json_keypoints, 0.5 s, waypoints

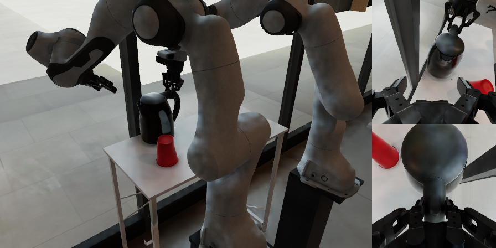R 612 10 202, -1 27 -96, 100 2 0, 31. L 625 298 292, 14 -70 -70, -94 -31 12, 85. Camera -414 709 739, 69 -53 -49, -61 -79 0
{"right": {"points": [612.9, -22.8, 317.2, 586.1, 9.2, 201.8, 637.2, 10.4, 201.6]}, "left": {"points": [608.6, 381.8, 376.4, 575.5, 281.7, 298.8, 674.6, 313.8, 286.0]}}

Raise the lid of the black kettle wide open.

{"right": {"points": [605.4, -22.6, 326.1, 596.2, 10.5, 210.7, 616.3, 9.7, 210.6]}, "left": {"points": [608.5, 381.6, 376.5, 575.5, 281.5, 298.8, 674.6, 313.8, 286.1]}}
